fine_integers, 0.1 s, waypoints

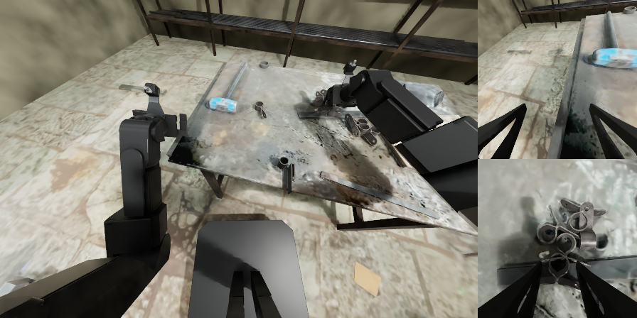R 688 -355 48, 54 -4 -84, -6 -100 0, 54. L 569 269 87, 83 8 -56, 0 -99 -15, 99. Base. Camera 218 28 420, 49 1 -87, -1 -100 -1
68753,-35495,4764,29941,-897,8766,5424,56916,26893,8742,-26613,1036,-14078,9906,0,0,0

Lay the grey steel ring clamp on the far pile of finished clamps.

68599,-35733,4046,30057,-1006,8552,5491,56917,26867,8732,-26489,1014,-14094,9894,-48,2,-9
